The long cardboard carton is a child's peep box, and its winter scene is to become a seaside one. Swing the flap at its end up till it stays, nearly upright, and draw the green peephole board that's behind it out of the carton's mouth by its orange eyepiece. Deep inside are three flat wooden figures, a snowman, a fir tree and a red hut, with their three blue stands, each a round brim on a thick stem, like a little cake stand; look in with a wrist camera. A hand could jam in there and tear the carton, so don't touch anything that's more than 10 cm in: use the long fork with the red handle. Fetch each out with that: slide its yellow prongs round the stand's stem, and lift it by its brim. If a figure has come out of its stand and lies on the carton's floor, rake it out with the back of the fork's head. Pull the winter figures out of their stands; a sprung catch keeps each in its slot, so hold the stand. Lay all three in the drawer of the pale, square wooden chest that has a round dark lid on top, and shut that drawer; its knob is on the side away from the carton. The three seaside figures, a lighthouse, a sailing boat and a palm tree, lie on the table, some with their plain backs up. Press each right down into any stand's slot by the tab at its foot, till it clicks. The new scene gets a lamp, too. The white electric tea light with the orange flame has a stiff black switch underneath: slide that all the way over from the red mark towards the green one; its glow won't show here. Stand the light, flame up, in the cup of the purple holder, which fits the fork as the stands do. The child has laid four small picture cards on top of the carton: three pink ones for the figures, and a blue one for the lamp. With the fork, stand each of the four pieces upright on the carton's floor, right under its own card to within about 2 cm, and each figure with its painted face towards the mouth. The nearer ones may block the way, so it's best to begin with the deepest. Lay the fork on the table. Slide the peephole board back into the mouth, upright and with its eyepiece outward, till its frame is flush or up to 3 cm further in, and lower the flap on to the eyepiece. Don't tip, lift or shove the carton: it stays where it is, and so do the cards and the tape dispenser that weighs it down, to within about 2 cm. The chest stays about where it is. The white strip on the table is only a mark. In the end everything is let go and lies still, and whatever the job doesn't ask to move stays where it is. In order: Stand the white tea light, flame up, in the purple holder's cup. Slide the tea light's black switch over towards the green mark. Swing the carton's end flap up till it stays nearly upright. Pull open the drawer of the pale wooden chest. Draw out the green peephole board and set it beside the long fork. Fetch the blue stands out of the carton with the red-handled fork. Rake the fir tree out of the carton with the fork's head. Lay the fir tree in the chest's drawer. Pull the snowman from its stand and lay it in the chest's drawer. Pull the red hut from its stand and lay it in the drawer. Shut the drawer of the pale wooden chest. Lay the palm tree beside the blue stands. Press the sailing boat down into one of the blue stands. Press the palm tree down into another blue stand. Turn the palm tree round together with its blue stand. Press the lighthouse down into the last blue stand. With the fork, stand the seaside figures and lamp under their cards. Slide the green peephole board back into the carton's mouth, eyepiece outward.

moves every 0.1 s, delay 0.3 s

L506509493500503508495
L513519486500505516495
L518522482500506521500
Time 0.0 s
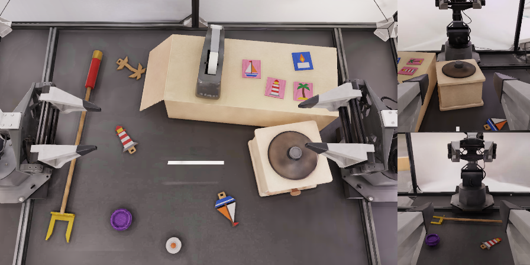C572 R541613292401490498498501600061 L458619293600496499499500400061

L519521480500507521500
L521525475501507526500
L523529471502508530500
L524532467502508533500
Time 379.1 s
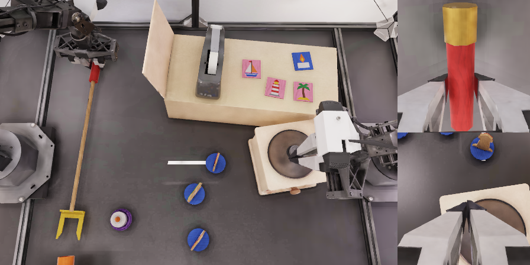C572 R544638284444583502500498600000 L430690361498600498600502494022

L458457478502481500490
L454468483501480501490
L455477488501479501490
L469489492499485501490
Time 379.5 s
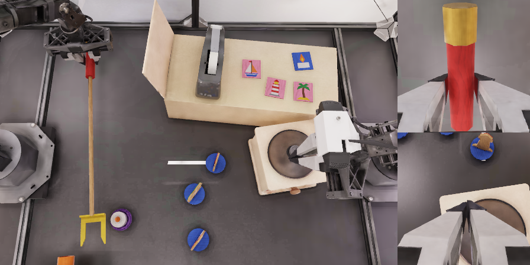C572 R544638284444583502500498600000 L427677356499600500599501511022

L474498497500485500490
L475504500500482501490
L473512504500478501490
L475518506500478501490
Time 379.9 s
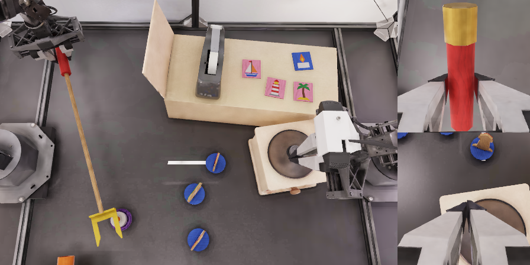C572 R544638284444583502500498600000 L416669354499600501595501530022

L478526503499478501490
L478532500499478501490
L479532494499481501490
L481528490499485501490
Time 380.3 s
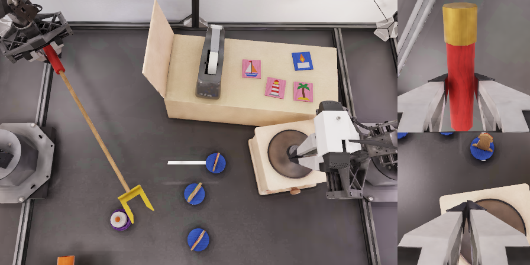C572 R544638284444583502500498600000 L408672356498600503584500554022

L483523488498488501490
L486520489498490501490
L489516490498493501490
L493514490498495501490
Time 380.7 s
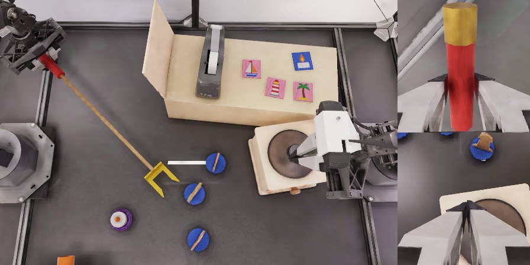C572 R544638284444583502500498600000 L402681355497600503570500571022

L496513489498497501490
L498512489498498501490
L500511489
L501511489
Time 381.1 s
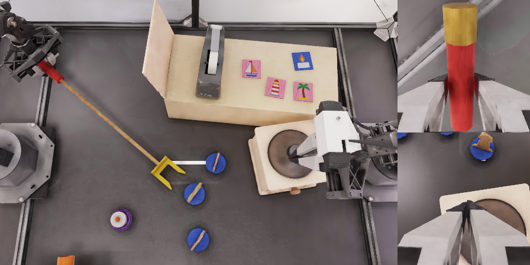C572 R544638284444583502500498600000 L400685354497600503565500576022

L501511489498499501490
L500509491
L498507492
L498506493497500501490
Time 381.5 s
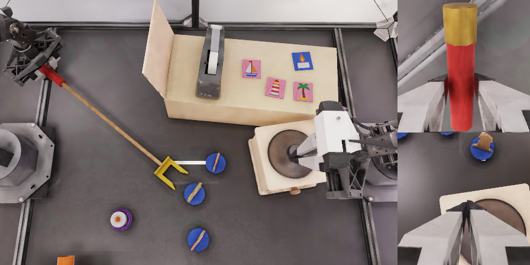C572 R544638284444583502500498600000 L400687352497600503563500577022

L498505493
L498505494
L498505494
L498505494
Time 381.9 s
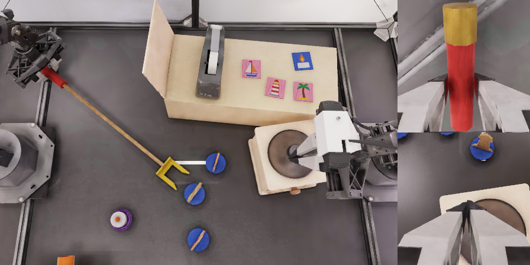C572 R544638284444583502500498600000 L401688352496600503563500578022

L498504494
L498504494
L498503495
L498503495
L498503495
L499503495
L498503495
L499503496
L499503497
L499502497
L499502497
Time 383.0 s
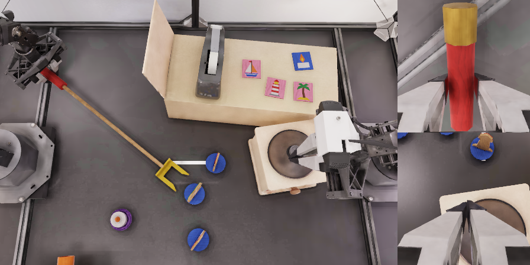C572 R544638284444583502500498600000 L400688351496600502563501578022

L499502498
L499502497
L499502498
L500502498
L499502497
L499501498
L499502497
L504502493
L509503490
L513502486
L515501486
L515500486
L515500486
L514501486
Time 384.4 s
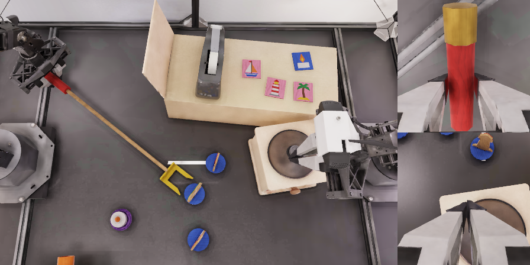C572 R544638284444583502500498600000 L403689348496600501562502578022

L515500486
L514500485
L515500486
L508501490
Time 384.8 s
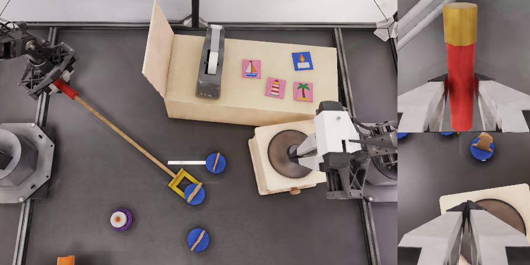C572 R544638284444583502500498600000 L408689344496600501562502578022

L507500491
L506499491
L507499491499500499490
L505496492
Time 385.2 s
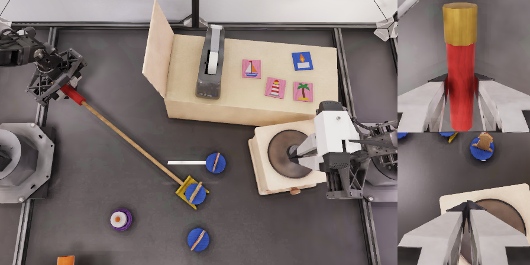C572 R544638284444583502500498600000 L414689340496600502563501578022

L504493494498500498490
L504492494497500498490
L505491495498500497490
L504492499
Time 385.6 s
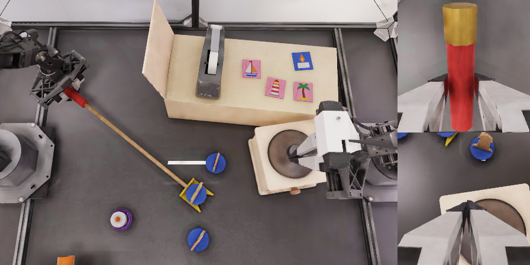C572 R544638284444583502500498600000 L416688338497600501563501578022

L504494501
L503496502
L502497502
L502498502
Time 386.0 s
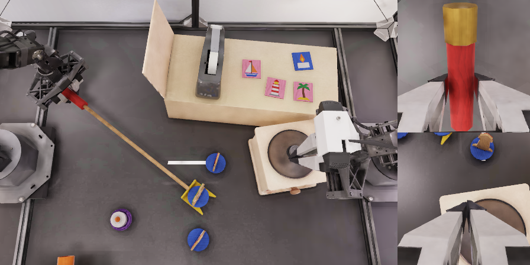C572 R544638284444583502500498600000 L416687335498600498562502578022

L502498502
L503497502
L503497502
L502498502
L502498502
L502498502
L502498502
L502498502
L502498502
L502498501
L501499501
hold
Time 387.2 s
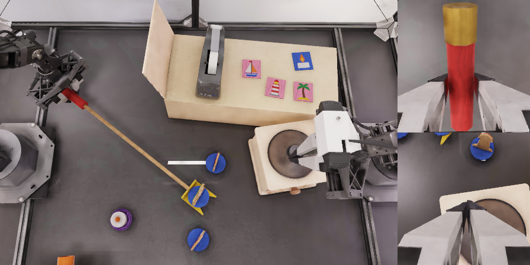C572 R544638284444583502500498600000 L417686336499600499562502578022

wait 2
L486499504499497500490
L471499508500495500490
L467500508499493501490
L462503505498492501490
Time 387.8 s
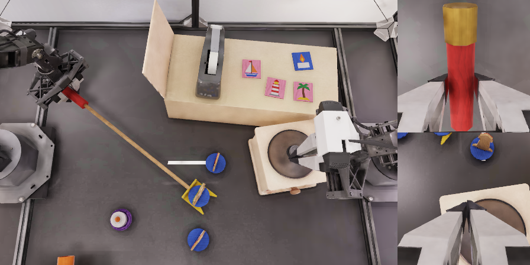C572 R544638284444583502500498600000 L417686336499600499563501578022

L460504505498493501490
L464505504499493501490
L463505504499493501490
L461505504499493501490
